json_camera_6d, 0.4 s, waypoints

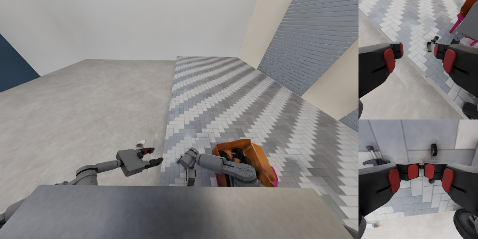R 80 549 882, -1 79 62, -5 61 -79, 2. L -190 298 837, 56 13 82, 66 52 -54, 106. Base. Camera 1022, 1 -72 -70
{"right": {"position": [0.080, 0.549, 0.882], "rotation": [0.999, 0.043, -0.033, -0.052, 0.615, -0.787], "gripper": 0.002}, "left": {"position": [-0.190, 0.298, 0.837], "rotation": [0.496, -0.844, -0.205, 0.664, 0.521, -0.536], "gripper": 0.106}, "base": [0.000, 0.000, 0.000]}

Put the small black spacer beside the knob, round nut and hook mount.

{"right": {"position": [0.082, 0.548, 0.877], "rotation": [0.999, 0.041, -0.031, -0.049, 0.600, -0.798], "gripper": 0.001}, "left": {"position": [-0.190, 0.298, 0.837], "rotation": [0.496, -0.843, -0.206, 0.664, 0.522, -0.536], "gripper": 0.106}, "base": [0.000, 0.000, 0.000]}
